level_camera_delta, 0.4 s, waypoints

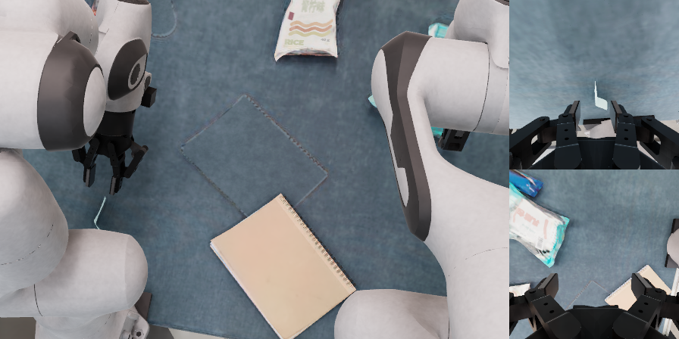R 271 1048 480, 1 100 0, -12 0 -99, 85. L -256 1295 472, -20 78 -60, 95 0 -32, 36. Camera 1358, 0 94 35, 100 0 0

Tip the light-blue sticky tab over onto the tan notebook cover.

L496535484500498500501
